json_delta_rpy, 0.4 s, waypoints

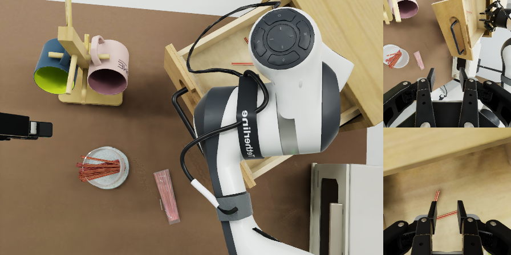R 754 -393 294, 18 -38 -91, -94 -33 -5, 29. L 594 40 420, 4 -76 -65, 5 -65 76, 45. Camera 553 -140 1010, 10 -8 -99, 5 -99 9

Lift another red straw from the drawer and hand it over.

{"right": {"position": {"x": 26.2, "y": -5.7, "z": -56.5}, "rotation": {"roll": -5.5, "pitch": -1.3, "yaw": -0.3}, "grip": 0.34}, "left": {"position": {"x": 0.8, "y": -0.1, "z": -0.4}, "rotation": {"roll": 0.0, "pitch": -0.1, "yaw": 0.1}}}
